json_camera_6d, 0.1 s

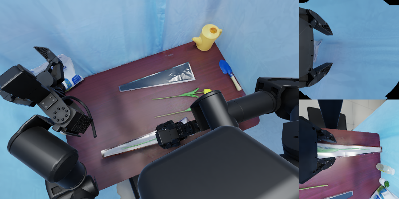R 47 175 733, -46 37 80, -29 -92 26, 62. L -355 -107 413, -74 -63 24, 67 -71 21, 108. Camera 836, 0 -28 -96
{"right": {"position": [0.047, 0.175, 0.733], "rotation": [-0.837, 0.112, -0.535, -0.289, -0.922, 0.259], "gripper": 0.062}, "left": {"position": [-0.355, -0.107, 0.413], "rotation": [-0.038, -0.317, -0.947, 0.674, -0.709, 0.210], "gripper": 0.108}}

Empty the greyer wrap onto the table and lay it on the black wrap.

{"right": {"position": [0.053, 0.173, 0.736], "rotation": [-0.850, 0.095, -0.518, -0.267, -0.926, 0.268], "gripper": 0.051}, "left": {"position": [-0.355, -0.107, 0.413], "rotation": [-0.038, -0.317, -0.948, 0.672, -0.710, 0.211], "gripper": 0.108}}
